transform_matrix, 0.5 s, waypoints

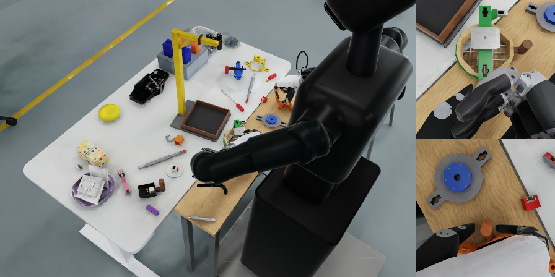R 300 -259 57, 10 31 -94, 93 -37 -3, 26, tips -15 120 192, -16 174 200, -26 128 150, -48 134 143, -69 139 137. L 263 62 87, 37 -34 -86, -67 -75 1, 32, tips 57 129 192, 60 184 201, 60 135 146, 80 139 136, 101 145 128. Camera -145 775 1143, 40 -48 -78, -77 -64 0
right matrix: 0.363 0.927 0.096 0.300 0.872 -0.374 0.314 -0.259 0.327 -0.030 -0.944 0.057; gripper: 0.026; thumb: -0.015 0.120 0.192; index: -0.016 0.174 0.200; middle: -0.026 0.128 0.150; ring: -0.048 0.134 0.143; little: -0.069 0.139 0.137
left matrix: 0.646 -0.666 0.372 0.263 -0.574 -0.746 -0.339 0.062 0.503 0.006 -0.864 0.087; gripper: 0.032; thumb: 0.057 0.129 0.192; index: 0.060 0.184 0.201; middle: 0.060 0.135 0.146; ring: 0.080 0.139 0.136; little: 0.101 0.145 0.128

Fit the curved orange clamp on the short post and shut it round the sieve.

right matrix: 0.392 0.914 0.102 0.295 0.868 -0.404 0.288 -0.271 0.304 -0.024 -0.952 0.057; gripper: 0.032; thumb: -0.015 0.121 0.192; index: -0.016 0.173 0.200
left matrix: 0.647 -0.666 0.372 0.263 -0.573 -0.746 -0.339 0.062 0.503 0.005 -0.864 0.087; gripper: 0.037; index: 0.060 0.183 0.201
